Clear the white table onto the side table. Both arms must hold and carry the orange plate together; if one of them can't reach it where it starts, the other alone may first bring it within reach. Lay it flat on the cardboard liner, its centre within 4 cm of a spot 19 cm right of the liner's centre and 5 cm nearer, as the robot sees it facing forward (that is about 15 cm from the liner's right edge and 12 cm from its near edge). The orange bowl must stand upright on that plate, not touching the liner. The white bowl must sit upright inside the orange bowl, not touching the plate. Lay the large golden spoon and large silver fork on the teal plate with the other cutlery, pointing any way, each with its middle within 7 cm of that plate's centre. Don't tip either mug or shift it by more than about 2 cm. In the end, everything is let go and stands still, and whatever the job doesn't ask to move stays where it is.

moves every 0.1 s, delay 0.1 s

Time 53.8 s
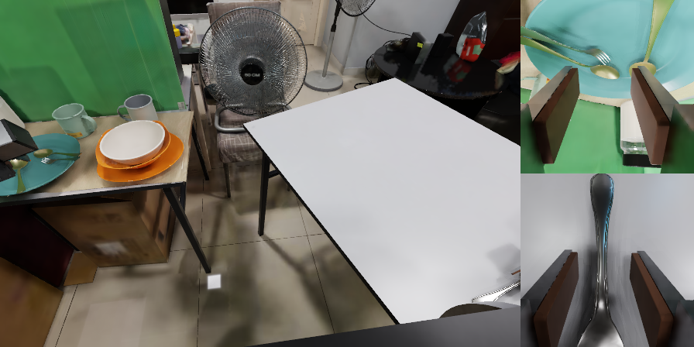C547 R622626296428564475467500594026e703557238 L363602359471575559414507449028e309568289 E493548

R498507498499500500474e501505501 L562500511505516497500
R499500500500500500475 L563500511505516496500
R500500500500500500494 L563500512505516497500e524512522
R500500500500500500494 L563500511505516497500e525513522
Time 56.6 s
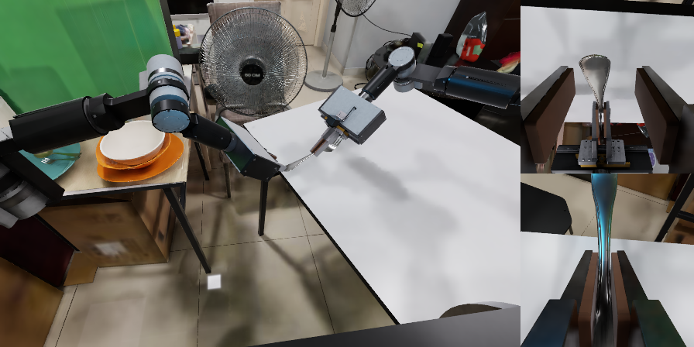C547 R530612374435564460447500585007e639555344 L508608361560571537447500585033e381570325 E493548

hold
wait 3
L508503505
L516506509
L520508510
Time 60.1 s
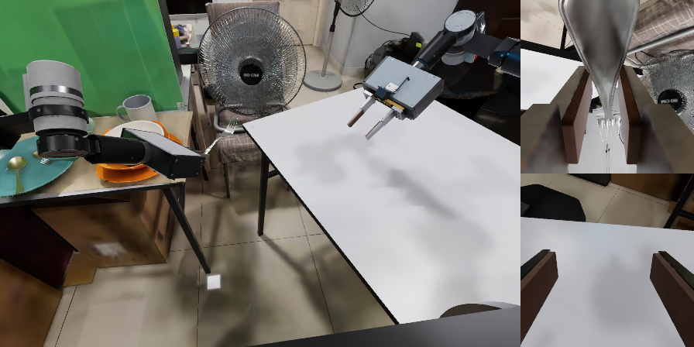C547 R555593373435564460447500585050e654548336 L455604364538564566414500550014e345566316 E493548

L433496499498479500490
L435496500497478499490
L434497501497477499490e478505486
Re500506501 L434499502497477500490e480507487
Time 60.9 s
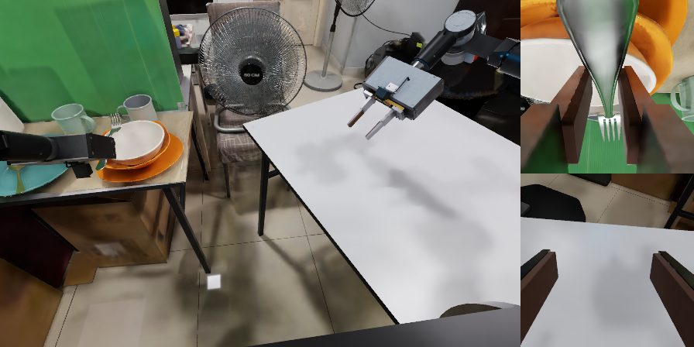C547 R555593373435564460447500585050e654549337 L395603366488572569402502481014e323566303 E493548

L434500502497476499490
L433501502497476499490
L434501502496477500490
L441508502497479500490
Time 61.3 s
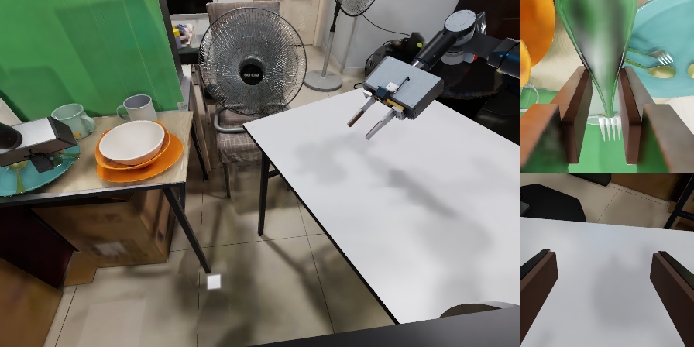C547 R555593373435564460447500585050e654549337 L365604367465575556416501446014e315566296 E493548

L448514502498482499490e490511488
L462524502498490499490
L474533502
L481532501
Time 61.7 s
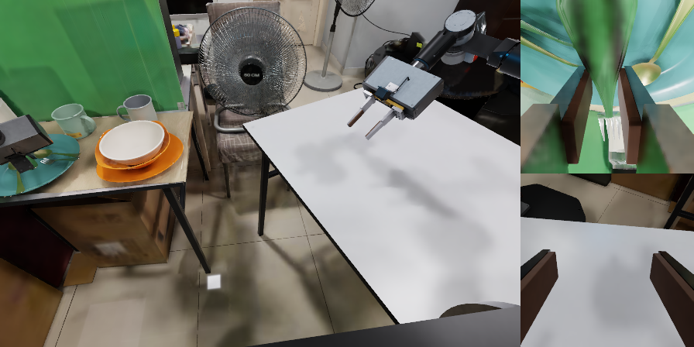C547 R555593373435564460447500585050e654549337 L348613368457577548426501433014e310571290 E493548

L486529500
L493522500
L498516499
L500508500500500500514
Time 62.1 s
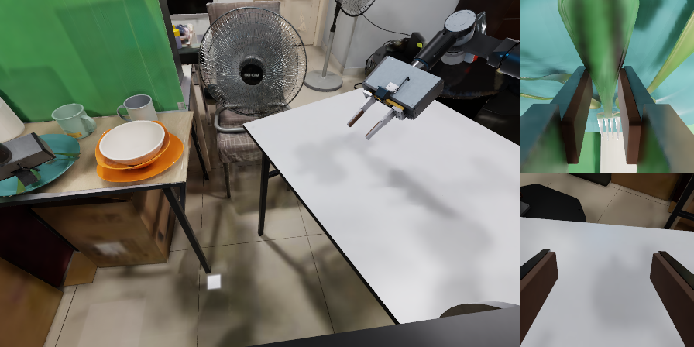C547 R555593373435564460447500585050e654549337 L344623368457577548426500433014e308575286 E493548

L500503500500500501510
hold
hold
hold
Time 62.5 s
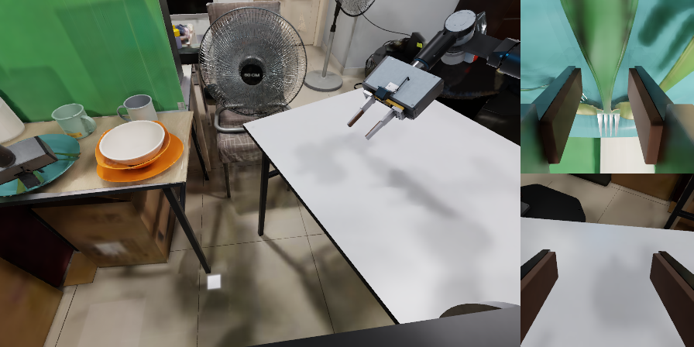C547 R555593373435564460447500585050e654549337 L344624368457576548426500433025e308576286 E493548

hold
L502487497
L505475494
L510466491
L514460487
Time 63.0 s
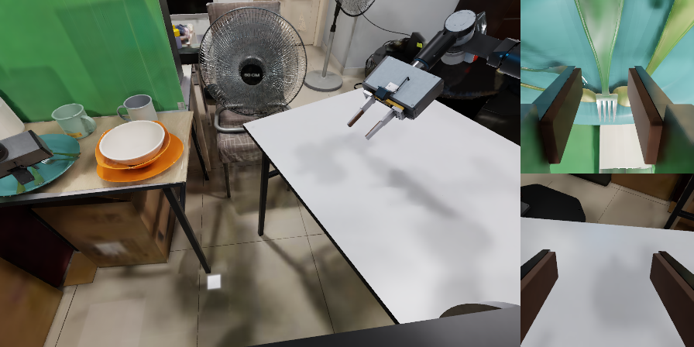C547 R555593373435564460447500585050e654549337 L346615365456577547426499433024e309572288 E493548

L520464481501501499517
L524470475501501499517
L522479477500500500514
L521486480500500500509
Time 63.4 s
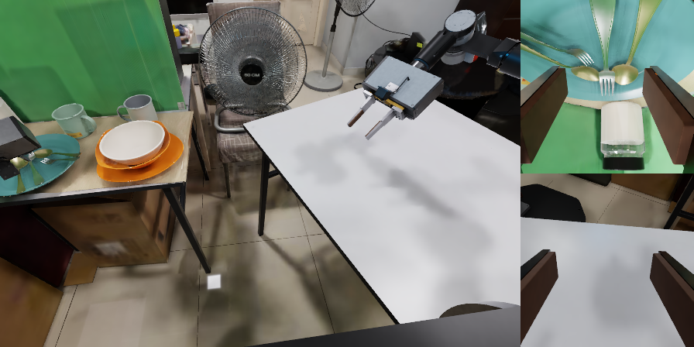C547 R555593373435564460447500585050e654549337 L355602355457577547426500433048e312566292 E493548

L512493489
L503498499
L500500500
hold
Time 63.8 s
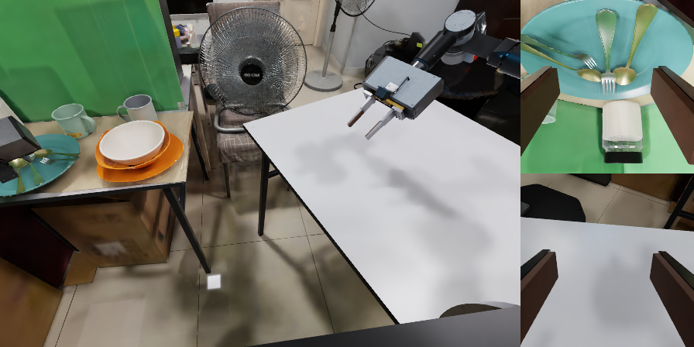C547 R555593373435564460447500585050e654549337 L358600352457577548426500433050e314565294 E493548

hold
hold
hold
hold
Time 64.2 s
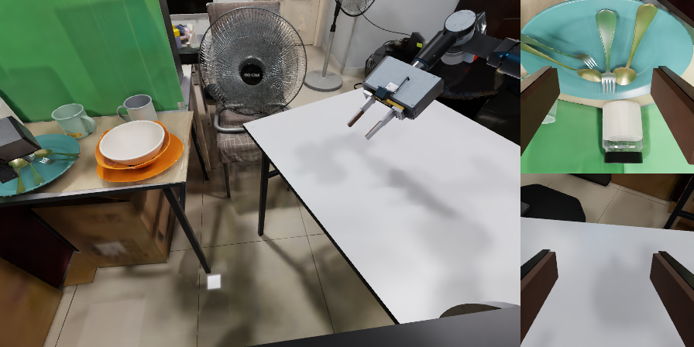C547 R555593373435564460447500585050e654549337 L358600352457577548426500433050e314565294 E493548

hold
hold
hold
hold
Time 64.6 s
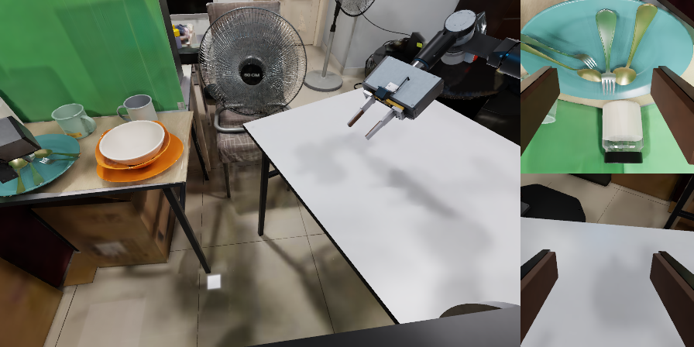C547 R555593373435564460447500585050e654549337 L358600352457577548426500433050e314565294 E493548

hold
hold
